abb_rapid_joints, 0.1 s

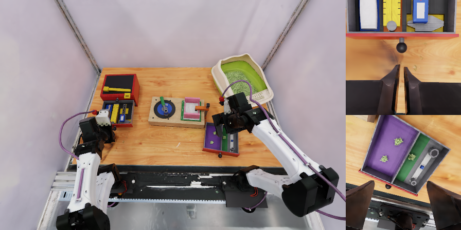R joints 19 66 55 -55 1 1, 220 -228 136, 38 12 -92, 31 -95 0, 86. L joints 17 40 25 -29 11 10, 217 341 91, 72 2 -69, 4 -100 1, 7. Camera -115 11 854, 50 2 -86, 2 -100 -2
T_ROB_R: MoveAbsJ [19.3,65.8,54.7,-54.6,0.9,1.2], vmax, fine, tool0;
T_ROB_R: g_MoveTo 86.3;
T_ROB_L: MoveAbsJ [16.6,39.7,24.5,-29.1,10.9,9.6], vmax, fine, tool0;
T_ROB_L: g_MoveTo 7.2;

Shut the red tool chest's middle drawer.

T_ROB_R: g_MoveTo 86.9;
T_ROB_L: MoveAbsJ [14.9,43.8,19.6,-16.9,9.6,8.3], vmax, fine, tool0;
T_ROB_L: g_MoveTo 7.1;
